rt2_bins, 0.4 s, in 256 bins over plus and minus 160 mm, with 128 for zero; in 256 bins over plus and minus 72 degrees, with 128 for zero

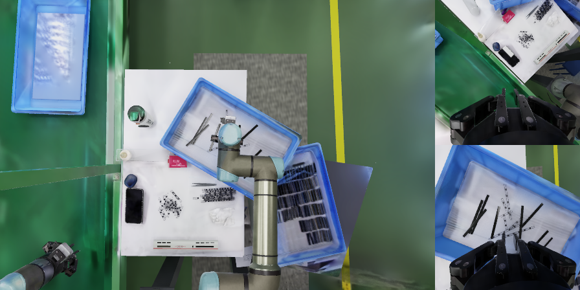R 771 -113 136, -1 0 -100, -11 -99 0, 23. L 369 440 349, 0 1 -100, -72 -70 0, 23. Camera 707 -73 1323, 4 0 -100, 0 -100 0

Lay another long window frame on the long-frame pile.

0 149 121 82 128 127 141 189 128 128 128 128 128 128 189
